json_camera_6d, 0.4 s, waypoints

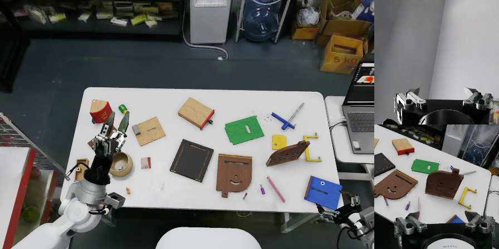R 473 245 1058, -15 -27 95, 90 -44 2, 90. L -169 -29 809, 37 -92 -13, 20 -5 98, 90. Camera 1338, -2 -46 -89
{"right": {"position": [0.473, 0.245, 1.058], "rotation": [-0.412, -0.859, -0.305, 0.899, -0.438, 0.020], "gripper": 0.090}, "left": {"position": [-0.169, -0.029, 0.809], "rotation": [0.906, 0.390, -0.165, 0.201, -0.053, 0.978], "gripper": 0.090}}

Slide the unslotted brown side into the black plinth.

{"right": {"position": [0.473, 0.245, 1.058], "rotation": [-0.412, -0.859, -0.305, 0.899, -0.438, 0.020], "gripper": 0.090}, "left": {"position": [-0.039, 0.037, 0.766], "rotation": [0.610, 0.704, 0.363, -0.071, -0.408, 0.910], "gripper": 0.090}}
